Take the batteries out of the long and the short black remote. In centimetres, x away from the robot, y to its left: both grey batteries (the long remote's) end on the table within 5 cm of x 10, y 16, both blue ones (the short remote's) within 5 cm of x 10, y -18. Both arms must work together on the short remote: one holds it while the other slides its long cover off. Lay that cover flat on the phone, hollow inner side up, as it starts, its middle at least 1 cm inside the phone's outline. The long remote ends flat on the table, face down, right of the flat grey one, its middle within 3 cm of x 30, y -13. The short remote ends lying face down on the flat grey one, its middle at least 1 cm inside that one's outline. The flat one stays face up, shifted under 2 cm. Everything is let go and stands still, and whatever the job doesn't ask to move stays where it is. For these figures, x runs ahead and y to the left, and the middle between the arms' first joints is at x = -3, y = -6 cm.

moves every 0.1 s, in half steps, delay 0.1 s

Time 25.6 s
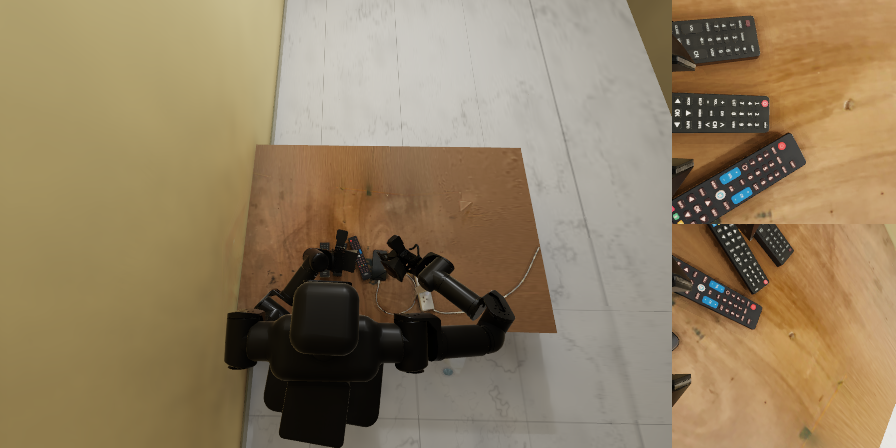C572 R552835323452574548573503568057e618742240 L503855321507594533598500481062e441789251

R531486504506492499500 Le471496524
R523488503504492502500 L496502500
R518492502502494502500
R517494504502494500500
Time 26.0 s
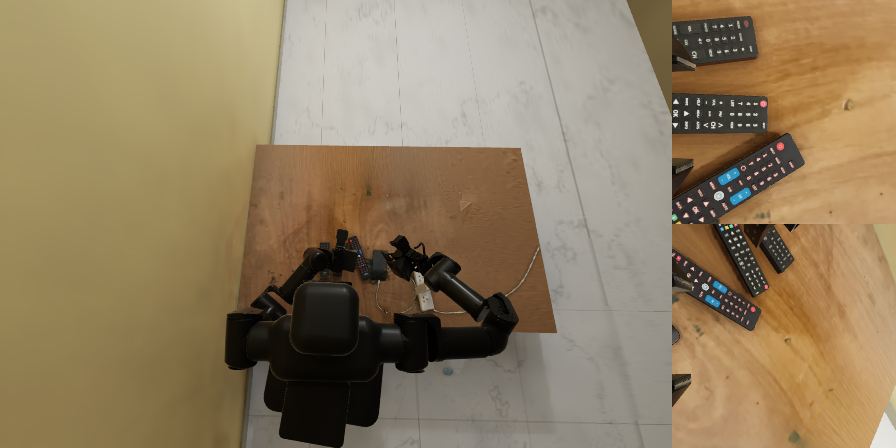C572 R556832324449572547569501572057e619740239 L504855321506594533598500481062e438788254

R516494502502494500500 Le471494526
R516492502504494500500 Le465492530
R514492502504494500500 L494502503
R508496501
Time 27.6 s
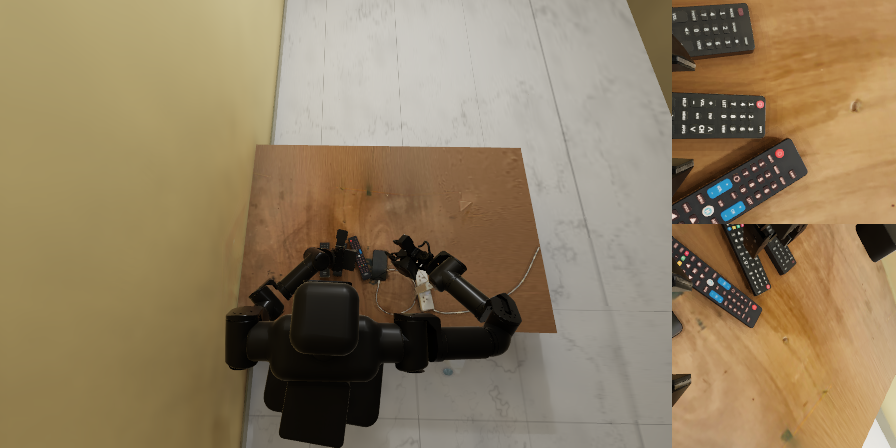C572 R559831325447571546565500576058e620738239 L505866324507594533598499481063e437786260

L498544514
L499536510
L505528507
L505524507
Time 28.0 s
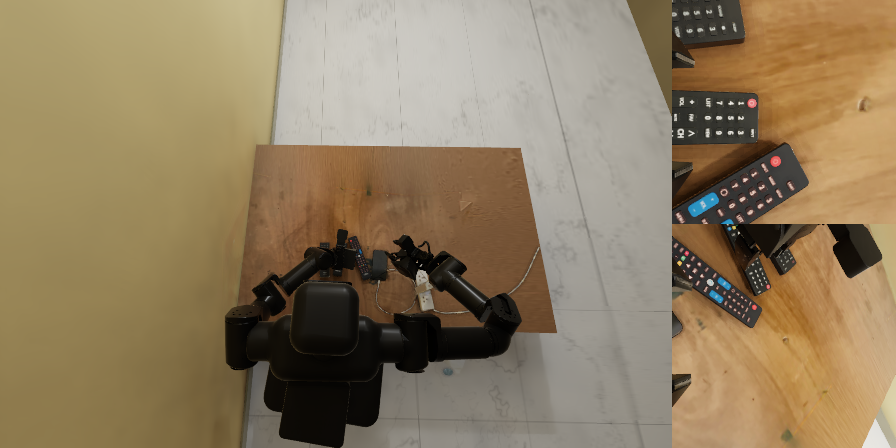C572 R559831325447571546565500576058e620738239 L504874326507594533598500481067e439784265

L503520508e504490520
L504510504e498490520
L500508504
L498512504
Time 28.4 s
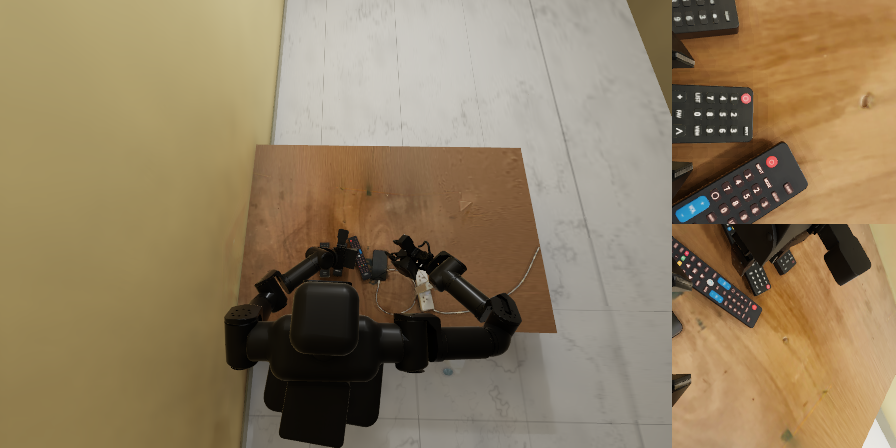C572 R559831325447571546565500576058e620738239 L505876327507594533598500481067e440783268

L502514504
L507512505
L504508504
L502504502502500500477
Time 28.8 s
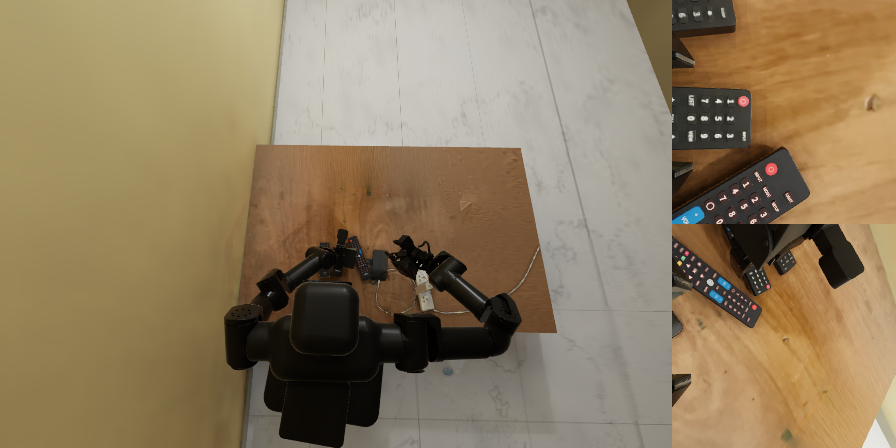C572 R559831325447571546565500576058e620738239 L504879328506594533598500481067e442782269

L504500500502500500477e495494513
L506500499500502500465e494492515
L500500502500502502477
L498500502500500500481
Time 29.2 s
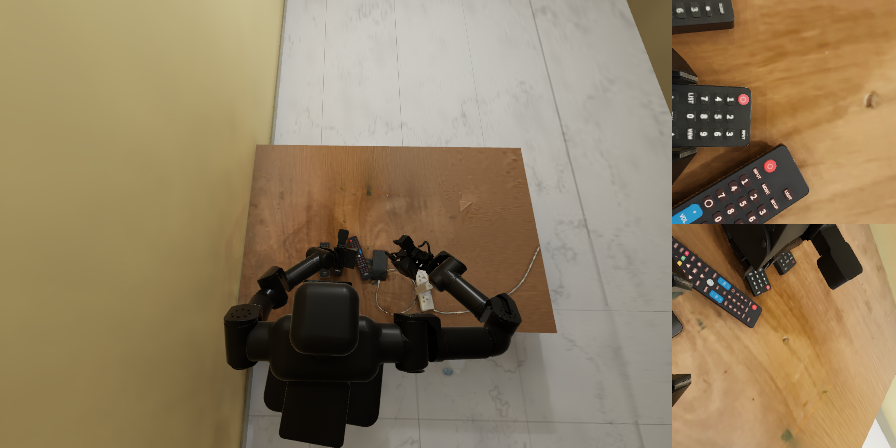C572 R559831325447571546565500576058e620738239 L504879329506594534598501480044e441781270

L504500498500500498481
L504502496500500500481
L502500498
hold
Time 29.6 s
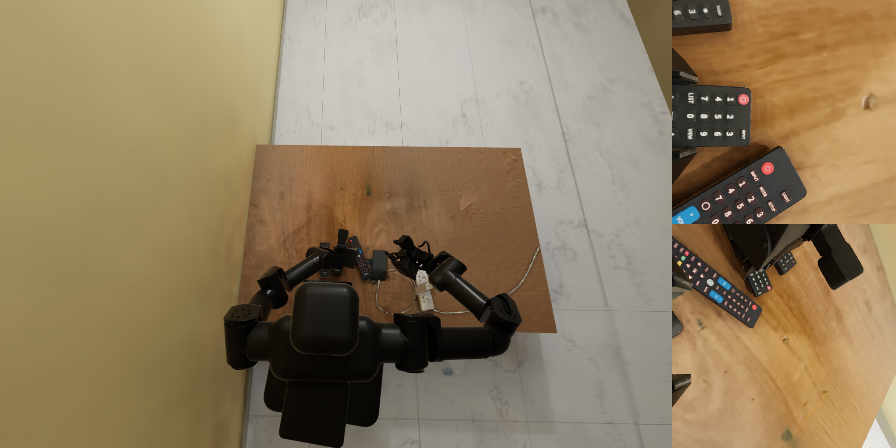C572 R559831325447571546565500576058e620738239 L505879328506594534598500481044e442781270

hold
hold
hold
R489490509512492497500 L500470500
R476482519525482491500 L500440500
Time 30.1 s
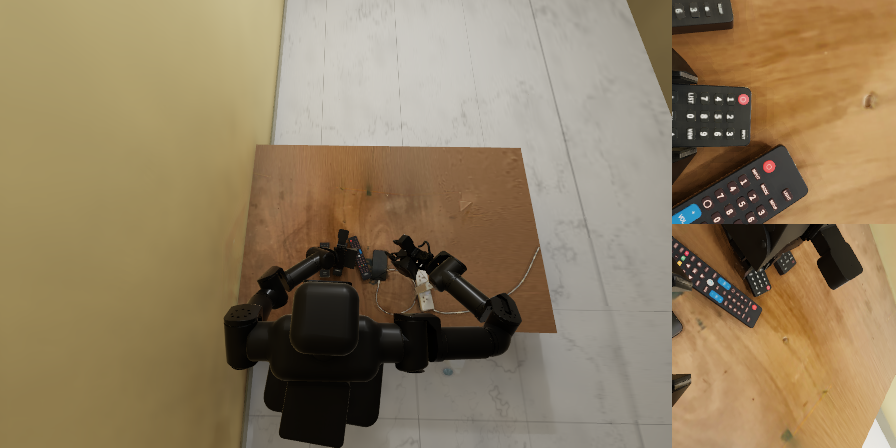C572 R559830325447570547564496577058e620738239 L504878328505594533598501481044e440781270

R479488512517486494500 L507452505
R471486511516486496492 L509454507501500492490
R468480518525480493492 L498446504501498490490
R460474523529476493490 L497438512504496481490
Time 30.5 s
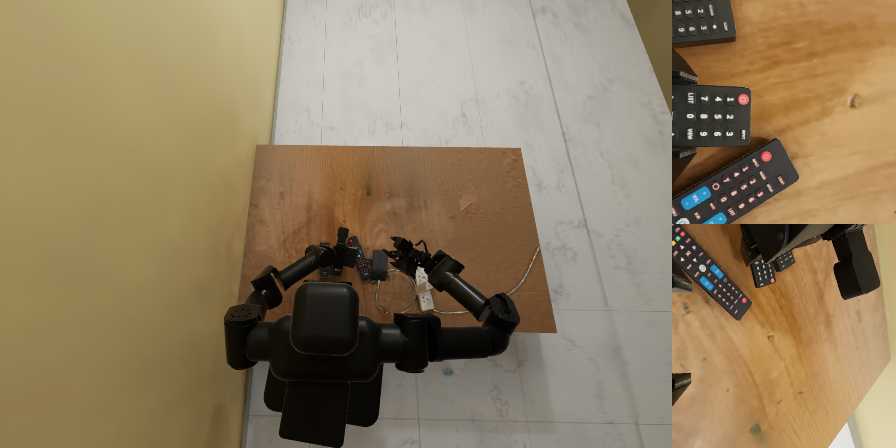C572 R555826329444565552552479583052e619740239 L504867328508594533598498481044e433782269

R462478523529478491494 L501444512505496473490e439498493
R467478524529478491493 L497454512506494467490e434498488
R464476522529478493495 L498460514506492465490
R467476524531478490492 L497460512506492463490
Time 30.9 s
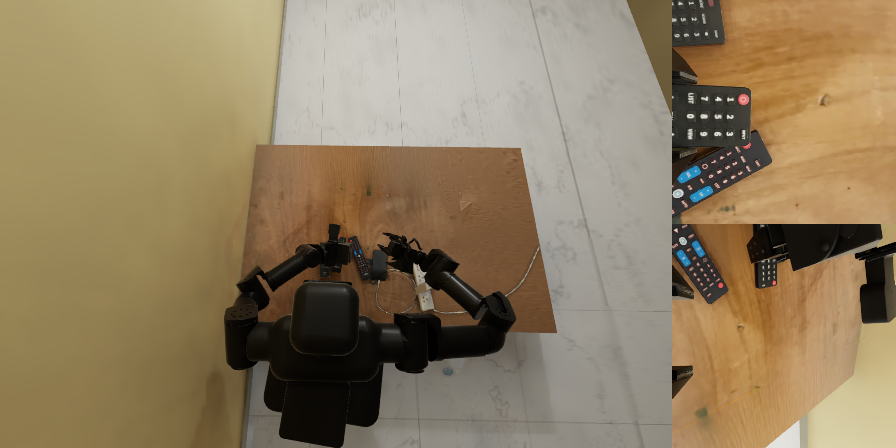C572 R548822333440558555536458583044e618743241 L504858330527589537596477484044e421782267

R465478524531476490494 L496458517506492463490
R465476524529476491492 L492460517506490463490
R467476524529478491495 L494460517506490463490
R465476524529478493493 L492460515506492463490
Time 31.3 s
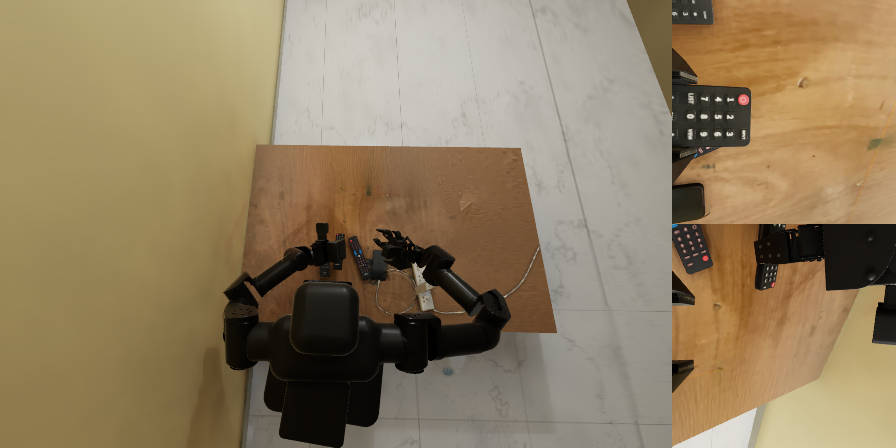C572 R542817338435551556517438576036e616747243 L503850333547577542587453488044e412782261

R465476524529478493495 L492458517506492463490
R467474526531478490492 L490460517506490463490
R467474526531478490494 L492460517506490463490
R465474526531476490492 L490462515504490463490
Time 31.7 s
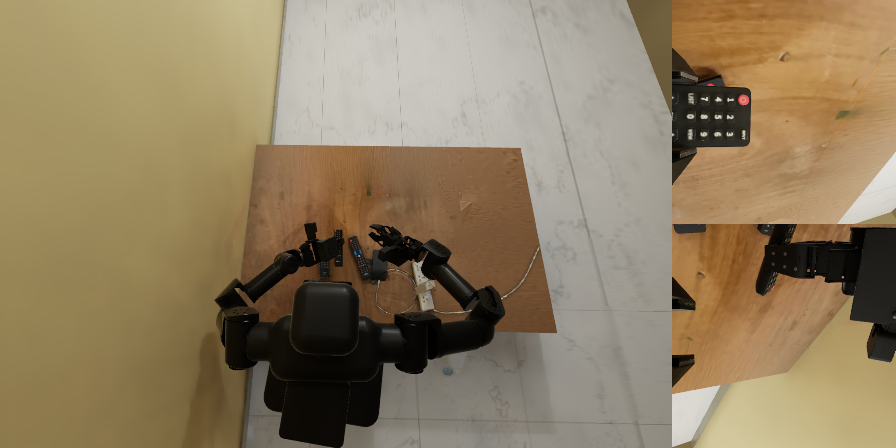C572 R535813342429544555500422563028e613750247 L502843336564560548572431491044e406782255

R465474526531476490495 L490460517504490463490
R465474528529478493493e477524527 L488462518506490465490
R465474528529478493495e477522529 L488464518506490465490
R467470530531478492492 L486466516504492465490
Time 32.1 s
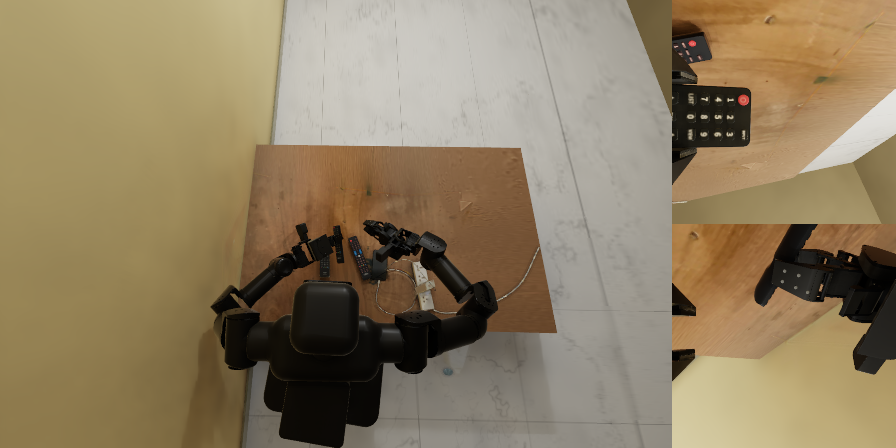C572 R528809346423538550485411544021e609754253 L501834338574540554552415492044e404782250

R467468530533478490494 L486464518506490463490
R465470528531478490492 L484464520506490463490e515512476
R463472526531476490495 L488466518504490463490e520514478
R465472526531476490494 L488464518504490465490
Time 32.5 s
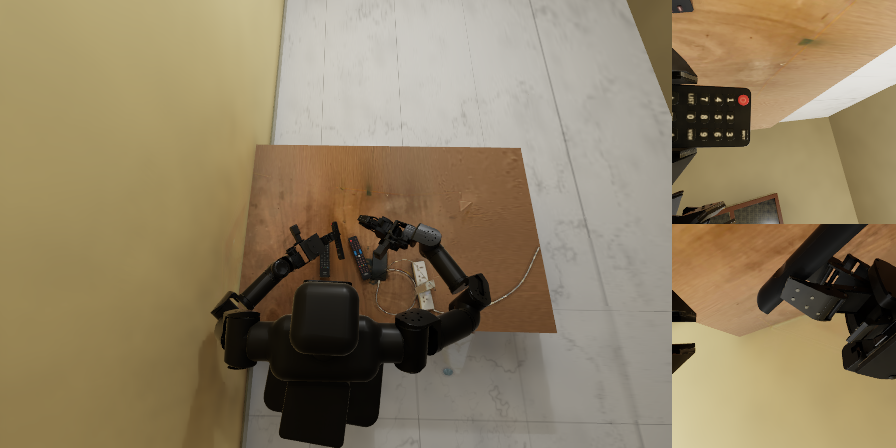C572 R523804351417534545472406519012e605755260 L499826341579517559527404491044e405784247

R465470528529476493500 L488464518504490465490
R463470526529478493500 L488462518504490463490
R463472526529478491500 L488464518506490463490
R456480519525480493500 L488466518506490465490
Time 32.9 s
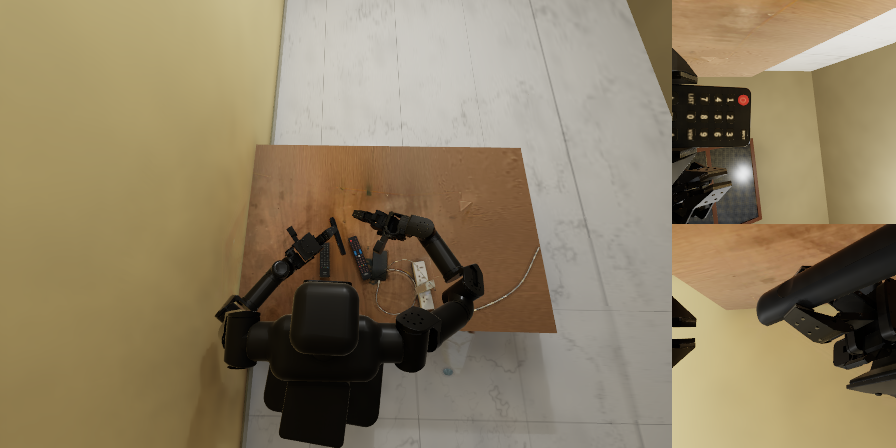C572 R516799355413531538464407494007e601755268 L497818344577493564502401488044e409786245

R450488518521484493500 L490466517504492465490
R445502508512490497494 L490466515504492465490
R446508504506494499494 L490470515505492471490
R454510501 L491476513503494477490
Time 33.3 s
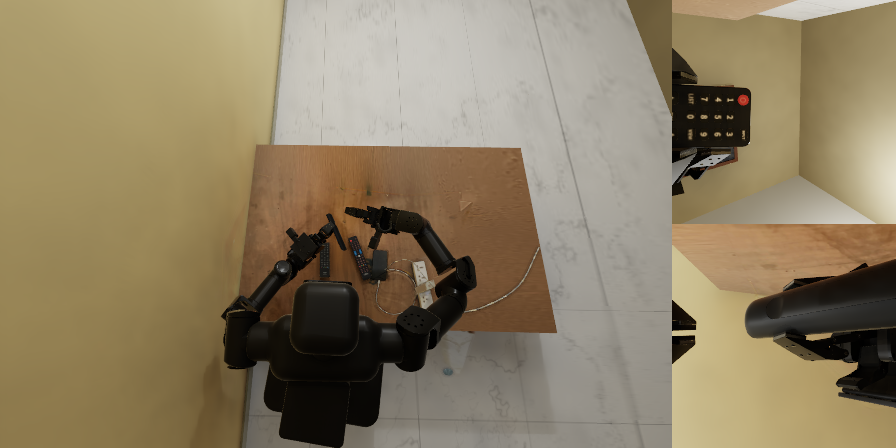C572 R507799358411530534462409482000e596756273 L496812346569474567479403484044e414787245

R464508500 L493480511502496482490
R470508499 L495484511502496486490
R474508499 L497486508503496490490
R478508499 L497486508501498490490
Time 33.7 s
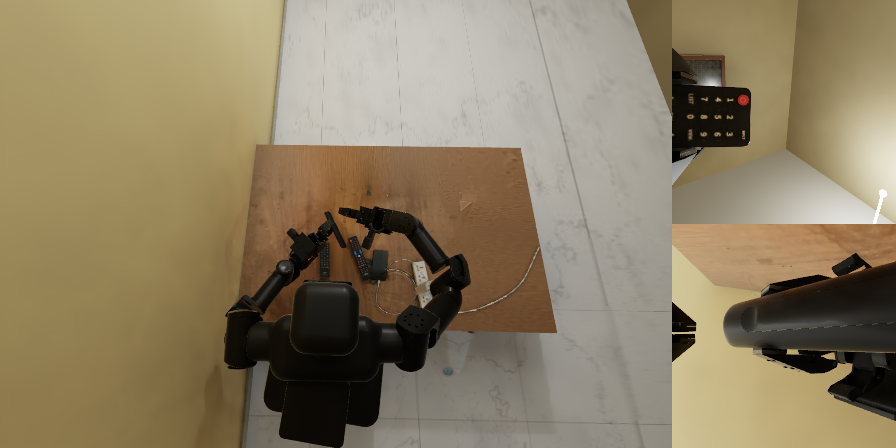C572 R501801358411530534462409481000e593758275 L495809347565466568470406483044e417788246

R482508498 L495488507501498492490
R482508498 L495488507503498492490
R482506498 L497488506503498492490
R481506496 L497488508501498492490
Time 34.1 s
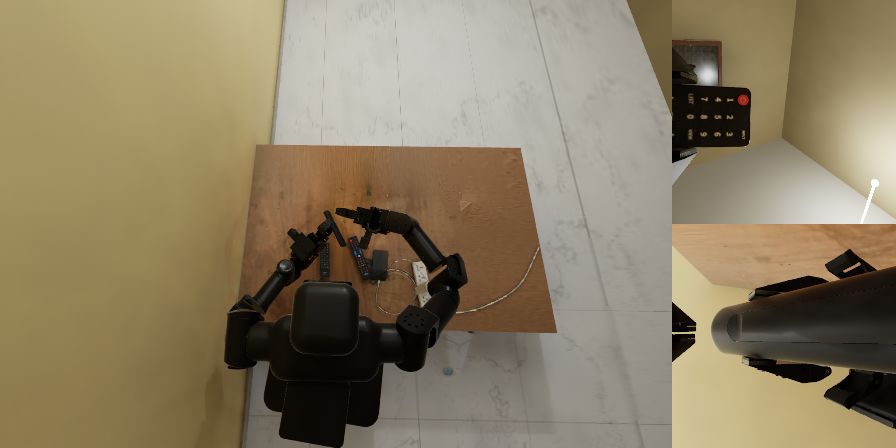C572 R499802358411530534462409481000e591759275 L494807348562462569464408482044e418788247

R486506498 L499490506
R492504497 L498494504
R496502498 L498496504
R496500498 L498496504
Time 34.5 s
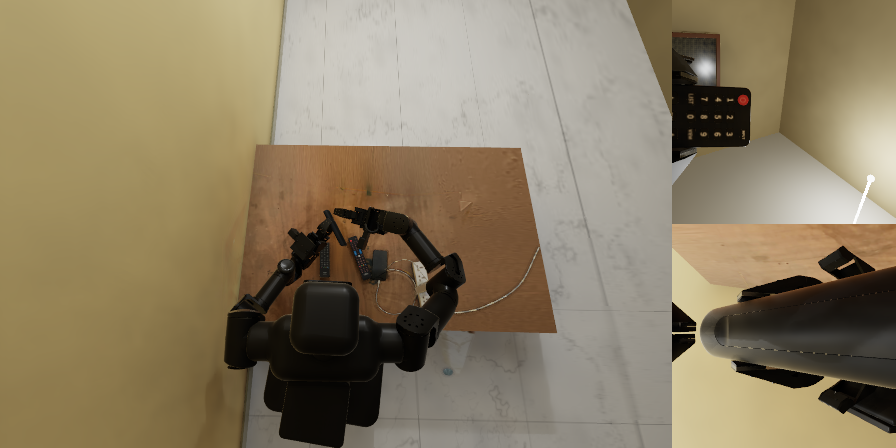C572 R497803358411530534462409481000e590760275 L494807348561461569463409482044e419788247

R496500498 L498494502
R496500498 L498494502
R496500498 L500496502
hold
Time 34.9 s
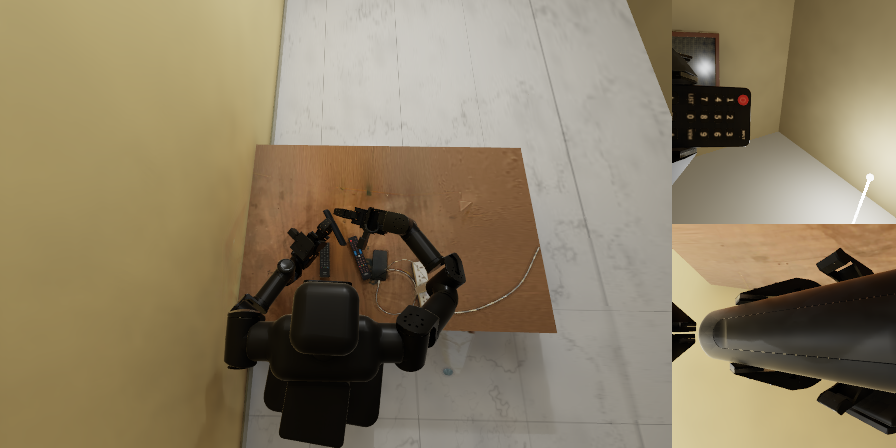C572 R497803358411530534462409481000e590760275 L494806348561461569462409481044e419788247

hold
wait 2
R496502496
R491506495
R489508493
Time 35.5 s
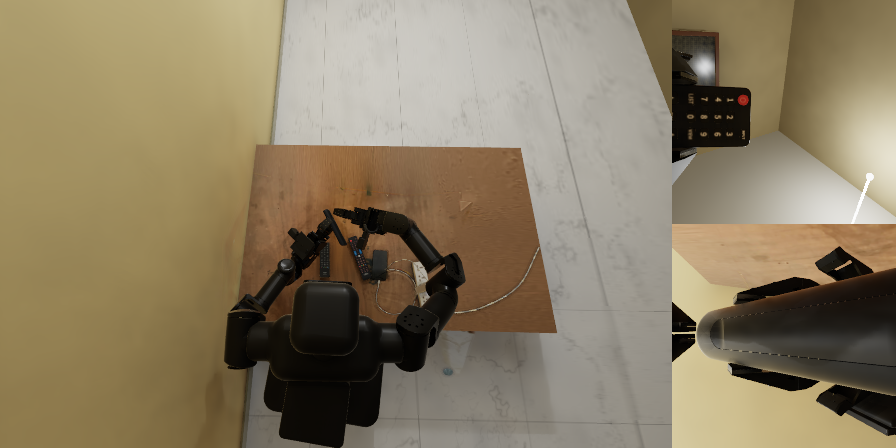C572 R496803358411530534462409481000e590760275 L494806349561461569462409481044e419788247

R489508493
R489508493
R491506493
R491506493
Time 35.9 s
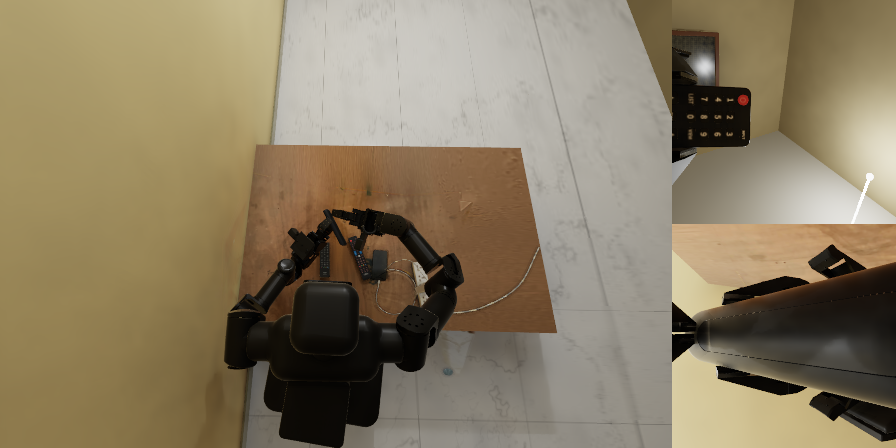C572 R495804357411530534462409481000e589761275 L494806349561461569462409481044e419788247

R489506493
R487506489
R500500500
R500500500500500500500
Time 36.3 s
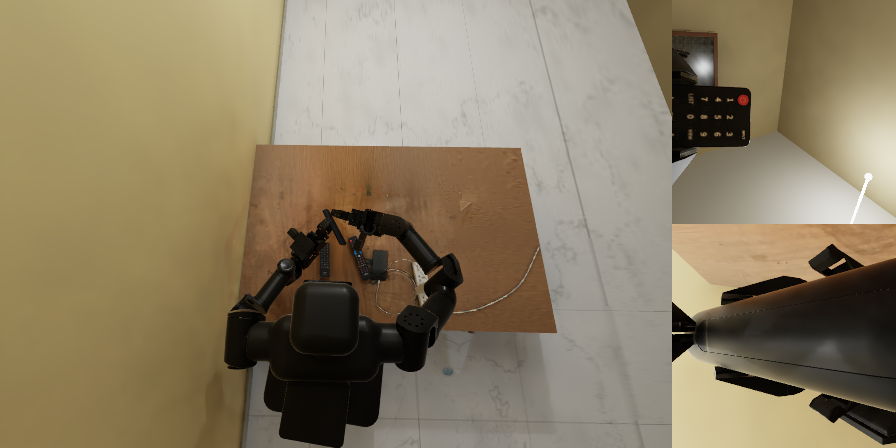C572 R494805357411530535462409481000e589761275 L493807349560461569463409481044e419788247

hold
hold
R498500496
R498500496
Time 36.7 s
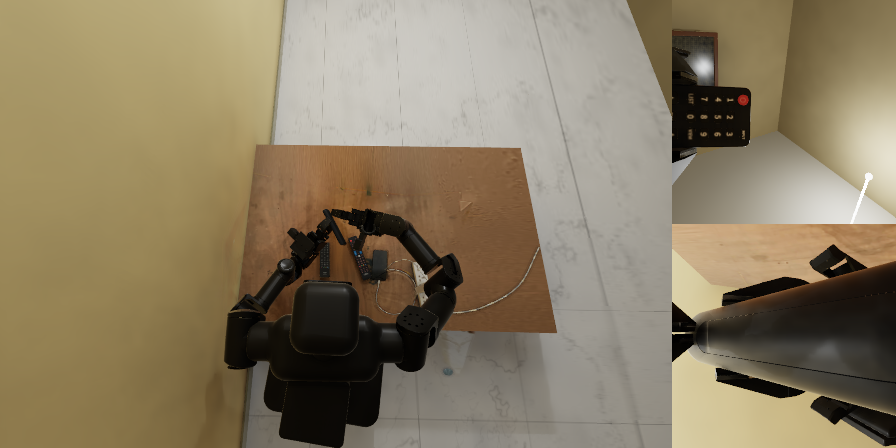C572 R494805358411530536462409481000e589761275 L494806349560461569462409481044e419788247

R495504495
R491506493
R494506487
R499506478
R503504471
R504504469
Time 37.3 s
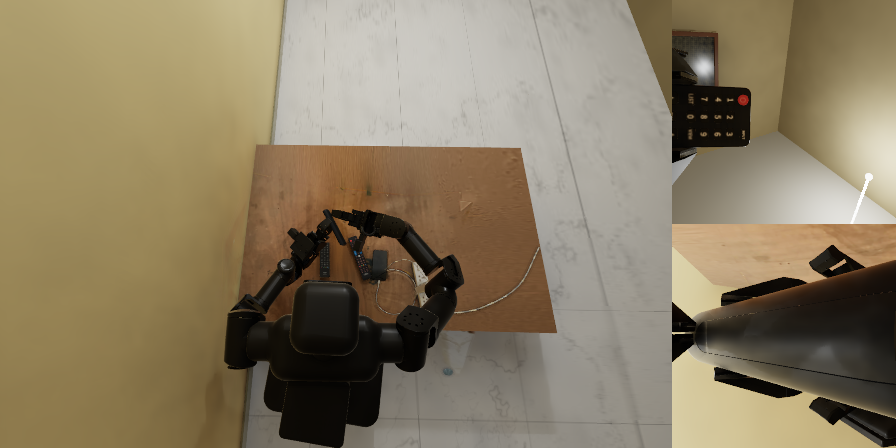C572 R495805356412529537462410480000e590762273 L494807349561461569462409481044e419788247

R504506469
R506506469
R504506469 L496498504
R505504473 L496498504
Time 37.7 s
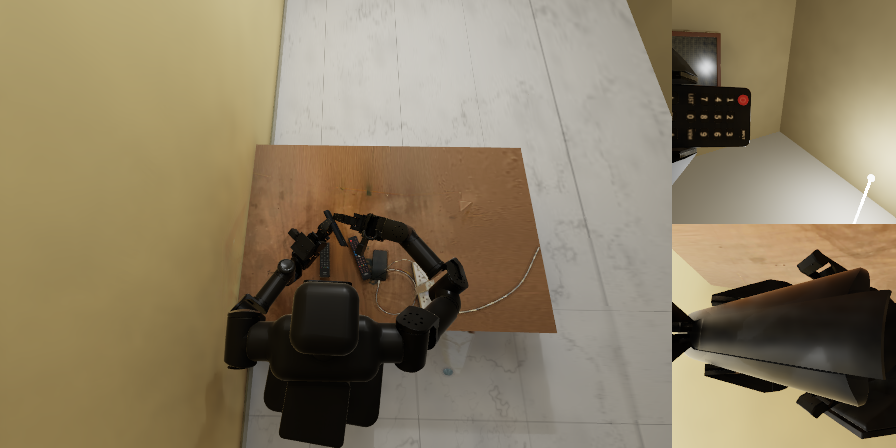C572 R497805352412529536462410480000e593761270 L494807348561461569462409482044e419788247

R503504477 L496496504
R501504478 L496496504
R501504478 L496496504
R503504477 L496498504
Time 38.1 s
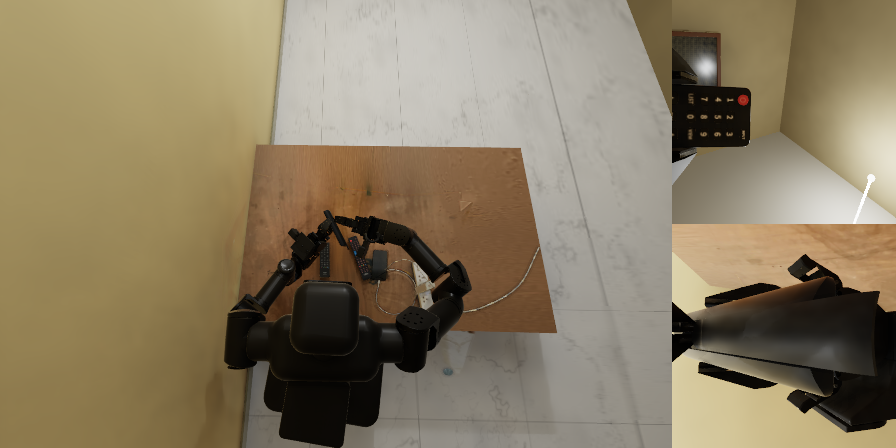C572 R498805349412529536462410480000e595761268 L494807348561461569462409482044e419788247

R500504482 L496498504
R498504486 L496498504
R497504490 L495498505
R495504491 L495498505
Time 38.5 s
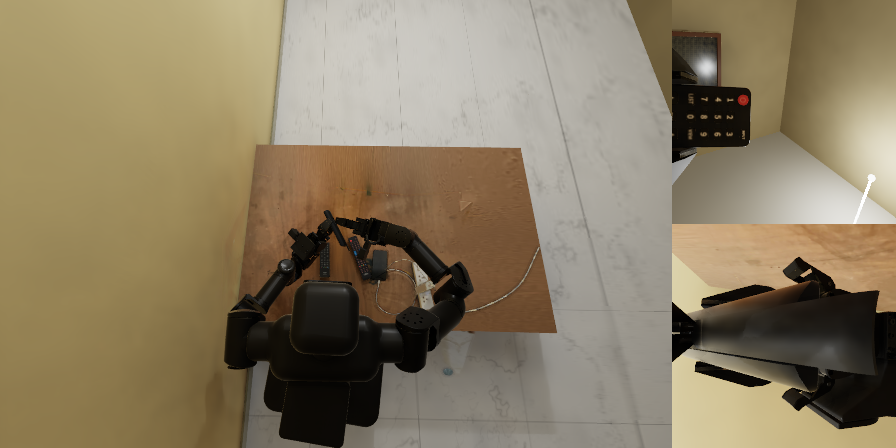C572 R499805348412530536462410480000e596761266 L495807348561461569462409482044e419788247

R495504491 L495498505
R495504491 L495498505
R495504493 L496498504
R495504493 L496498504
R495504491 L496498504
R513496492504508504514 L494498503500492500490
R529490493511518507506 L494498503500488500490
R540494477513524509507 L498502496500488500490
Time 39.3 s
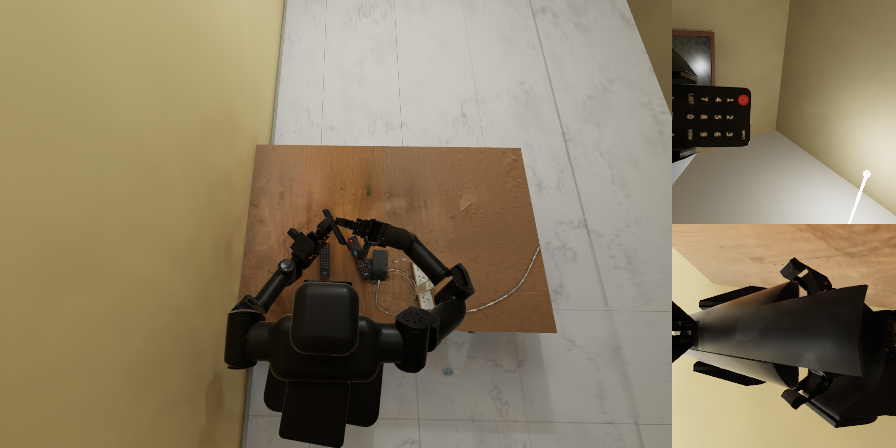C572 R501804347413526542463409479007e599762262 L494805349558460571463410479044e420789246

R538496463513524509500 L497506494500488500490
R537502451511524509508 L497506494498488500490
R537502451511524509507 L497506494498490500490e499502488
R539504451513524509512 L495506495498490500490e497500490
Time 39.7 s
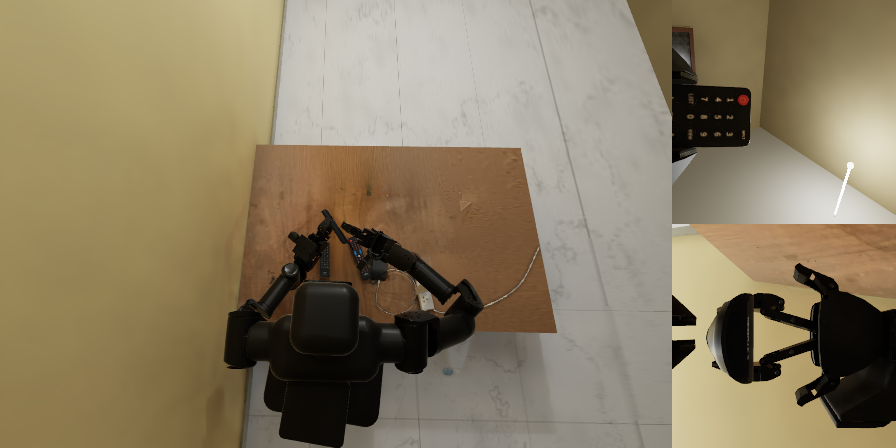C572 R508802340421515559465409476012e605762248 L493805349551460576464410476044e422789242

R541502453513524511509 L499506492500490502490
R543504455511524511513 L499506492500488500490
R546504458509524509509 L501508490498488500490
R546504462509524509512 L499506492498490500490
